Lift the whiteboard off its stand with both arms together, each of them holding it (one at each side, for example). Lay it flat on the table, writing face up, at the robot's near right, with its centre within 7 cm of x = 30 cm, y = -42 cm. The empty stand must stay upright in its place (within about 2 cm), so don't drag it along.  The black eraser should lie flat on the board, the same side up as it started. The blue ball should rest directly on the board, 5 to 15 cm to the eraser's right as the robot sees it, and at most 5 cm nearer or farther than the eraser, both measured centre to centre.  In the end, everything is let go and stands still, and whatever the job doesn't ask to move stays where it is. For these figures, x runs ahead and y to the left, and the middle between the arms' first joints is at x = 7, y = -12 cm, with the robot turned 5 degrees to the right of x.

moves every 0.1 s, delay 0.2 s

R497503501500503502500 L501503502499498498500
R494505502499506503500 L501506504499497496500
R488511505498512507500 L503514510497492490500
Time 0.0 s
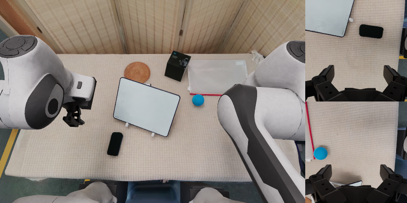C567 R564643295498600497493497400085e557555180 L436644300498600496495496400085e432555185

R483517508497518510500 L504521515496488486500
R480523511496521513493 L504528519494485483493
R479527512496523514493 L503531522493484482493
R480529512495524514493 L503531524493484481493
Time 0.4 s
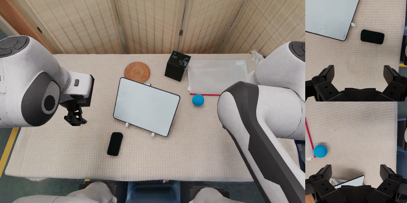C567 R560644296491600497483496402084e557555181 L437646302508600495502495400084e431554189

R480529512495525514500 L503531525493485481500
R480528511495525514500 L504530525493486481495
R479527511495525514500 L505530525493486481500
R479527511495525514495 L505530526494486481495
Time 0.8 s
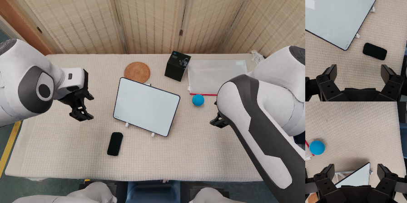C567 R554651300476597497462488408076e558552187 L438655307528596492518487402076e429550200

R478527511495525513495 L505531526494486481500
R477527510495525513494 L505531526494487481495
R476527510495524513500 L504532526494487481500
R476527510495524514495 L504532527494487482495
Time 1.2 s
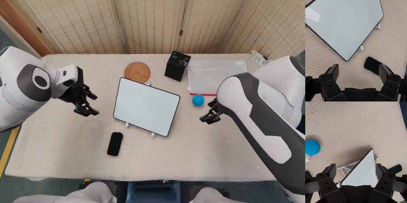C567 R548657303462592502443478421070e558550193 L440662313548587493530476407070e428548214

R477527510495524514500 L504532526494487482500
R478528510495525513495 L504532525494487481495
R479528509495525513500 L505531524494487480500
R479527509494524512500 L504530524494488481495
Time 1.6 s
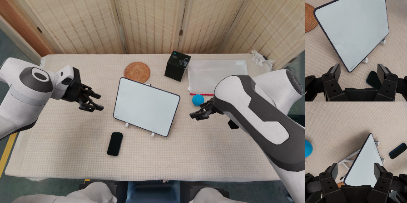C567 R540663306450586509431466436064e560549199 L441670319564577498539466414064e427548230

R481526508494522511500 L503529522494489482500
R486521506495517509500 L501523518496492486500
R488519505496514507495 L500520516497493487500
R491517504497512506495 L499516514498494489500
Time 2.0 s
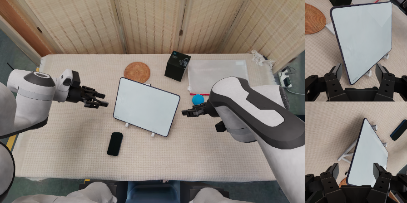C567 R534669309442579519423454455062e561548204 L443678325577564504543453423059e428552245

R492516504498510505500 L499513512498494489500
R494516503498509504500 L499511511498495491500
R495515502498508503500 L499510509499496491500
R497513501499505502500 L499508507500497493500
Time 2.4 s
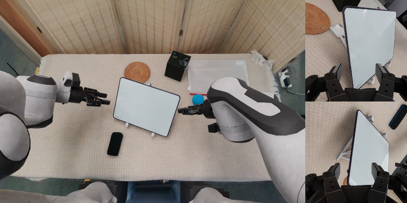C567 R530671311438575524422447467057e561548209 L444682328582557508544447428059e427555254

R497513500499504502500 L500508507500497493500
R497513501499505502500 L500508507500497493500
R497513501499505502500 L500508507500497493500
R498511500500503501500 L500507505500498495500
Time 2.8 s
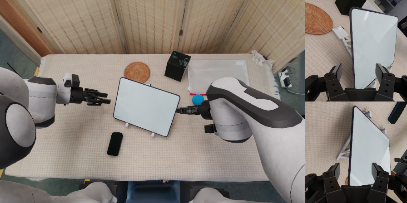C567 R529673312437573527422443473057e561548211 L444684330584553511544444430059e427557258

R499510500 L500505504500499496500
R501508500 L500503503501500497500
R501508500 L501501503501500497500
R501507500 L501501502501500497500
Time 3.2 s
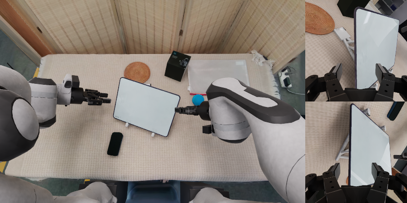C567 R528674312436571529423441475057e561547213 L443686331585551512545442432059e427558260

R501507499 L501501502501500497500
R501507499 L500502501
R500505499 L500502501
R500503500 L500502501
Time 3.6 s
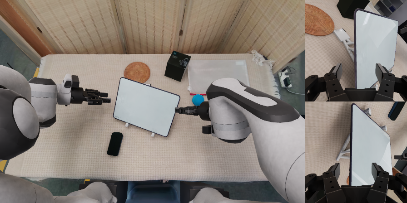C567 R528675312437572529423442475057e561547214 L444685331586549513544441432059e426559261

hold
hold
R500498501
R500498501
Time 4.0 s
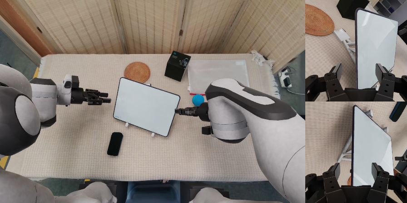C567 R528677312437572529422442475057e561547215 L443686332587548513543441432059e426560262

R500498501
R500498501
R500498501
R500498501
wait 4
R497504501 L505502500500500500495
R493508503 L511505501500500500495
R489514504499500500493 L517508501499500500492
R486519505498500499493 L520512501
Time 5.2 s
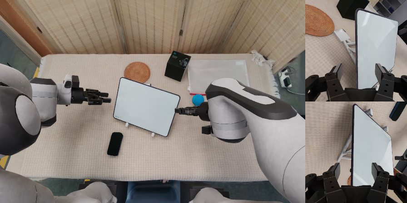C567 R528676312437572530422442475057e561547215 L444686332587548513543441431056e426560262

R486521506 L520515500
R487521507 L517516500
R489519506 L514516500499500503500
R492515505 L510513499500500504500
